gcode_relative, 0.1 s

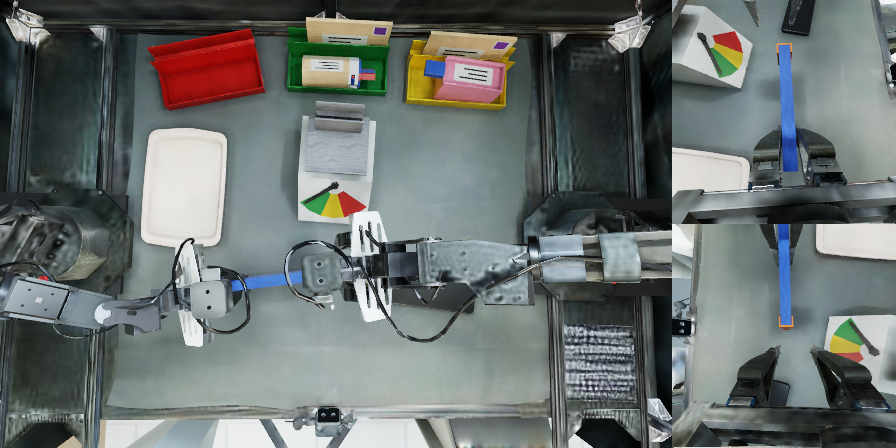R -35 -19 101, -6 47 -88, 99 11 -1, 43. L -69 149 62, 7 -64 -76, -99 -12 0, 17. Camera -10 -1 705, 7 -2 -100, 0 -100 2

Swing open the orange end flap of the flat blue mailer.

T1 G91 G1 X-2.4 Y0.9 Z-1.8 A0.0 B0.0 C0.0 S43.7
T2 G91 G1 X0.0 Y0.0 Z0.0 A0.0 B0.0 C0.0 S0.0
